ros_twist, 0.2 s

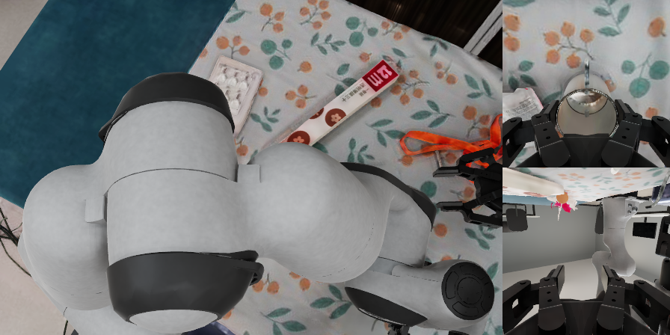R 411 -122 170, -52 85 0, -85 -52 0, 45. L 221 -156 67, 0 0 -100, -99 -16 0, 64. Camera 55 52 1091, 24 13 -96, 49 -87 0

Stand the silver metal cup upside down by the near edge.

right_twist: {linear: {x: 0.000, y: 0.000, z: 0.000}, angular: {x: 0.00, y: 0.00, z: 0.00}}
right_gripper: {position: 0.045}
left_twist: {linear: {x: 0.001, y: 0.003, z: 0.015}, angular: {x: -0.01, y: -0.01, z: 0.00}}
left_gripper: {position: 0.024}
